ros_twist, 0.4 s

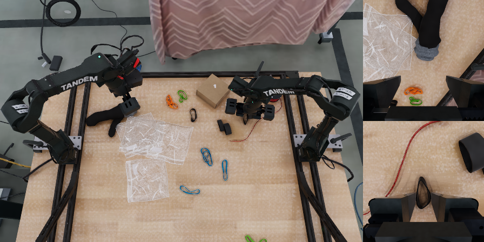R 164 -243 14, -1 0 -100, 19 98 0, 24. L 195 224 143, 11 -12 -99, 89 45 4, 79. Camera -276 23 1043, 38 0 -92, -1 -100 0

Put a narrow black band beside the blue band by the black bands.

right_twist: {linear: {x: 0.000, y: 0.001, z: 0.039}, angular: {x: 0.00, y: 0.00, z: 0.00}}
right_gripper: {position: 0.000}
left_twist: {linear: {x: 0.000, y: 0.000, z: 0.000}, angular: {x: 0.00, y: 0.00, z: 0.00}}
left_gripper: {position: 0.080}
